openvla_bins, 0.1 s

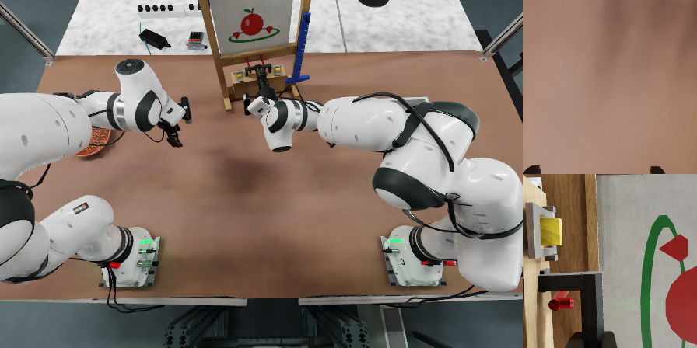R -12 -407 879, -24 -92 30, 0 -31 -95, 14. L -326 -144 891, 1 36 93, 23 91 -35, 71. Camera 928, -1 -36 -93

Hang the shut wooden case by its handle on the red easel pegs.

128 126 129 127 129 128 0 128 128 128 128 128 128 201
